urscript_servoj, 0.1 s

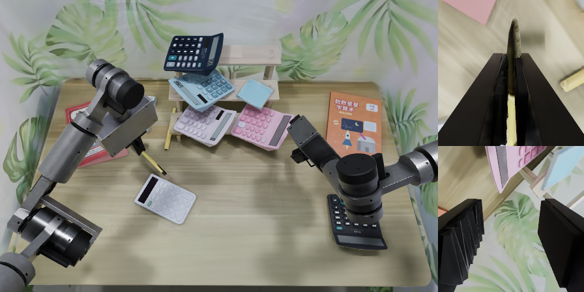R joints 3 71 0 -103 26 93 -23, 483 -128 161, 81 4 -58, 40 68 61, 42. L joints 23 89 -79 -66 -22 112 -84, 494 282 54, 1 0 -100, 72 -70 1, 5. Camera 118 81 779, 46 -2 -89, -2 -100 1
servoj([0.0583, 1.2410, 0.0052, -1.7938, 0.4454, 1.6313, -0.4044]) # right
rq_move(107) # right
servoj([0.4011, 1.5458, -1.3828, -1.1454, -0.3855, 1.9531, -1.4694]) # left
rq_move(237) # left

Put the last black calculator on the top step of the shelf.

servoj([0.0549, 1.2451, 0.0031, -1.7899, 0.4427, 1.6305, -0.4042]) # right
rq_move(108) # right
servoj([0.4453, 1.5865, -1.3538, -1.2841, -0.3945, 1.9573, -1.4225]) # left
rq_move(255) # left
